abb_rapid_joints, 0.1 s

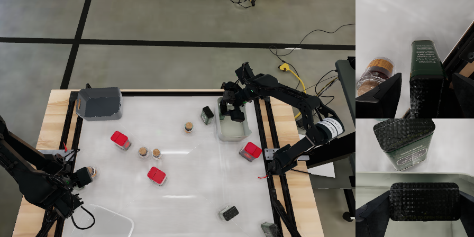R joints -63 94 59 -41 -27 -62, 256 -242 76, -2 51 -86, 100 4 0, 58. L joints -45 64 38 -75 -3 19, -67 379 70, 16 9 -98, -44 90 0, 49. Camera -162 -17 931, 40 -2 -92, -1 -100 2
T_ROB_R: MoveAbsJ [-63.2,94.2,58.9,-41.0,-27.4,-62.3], vmax, fine, tool0;
T_ROB_R: g_MoveTo 58.0;
T_ROB_L: MoveAbsJ [-44.9,63.9,38.0,-75.0,-2.6,18.9], vmax, fine, tool0;
T_ROB_L: g_MoveTo 49.4;

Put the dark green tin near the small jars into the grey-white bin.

T_ROB_R: MoveAbsJ [-63.2,94.6,58.4,-40.1,-27.4,-62.3], vmax, fine, tool0;
T_ROB_R: g_MoveTo 70.3;
T_ROB_L: MoveAbsJ [-45.0,64.0,37.3,-74.3,-2.7,19.2], vmax, fine, tool0;
T_ROB_L: g_MoveTo 20.3;
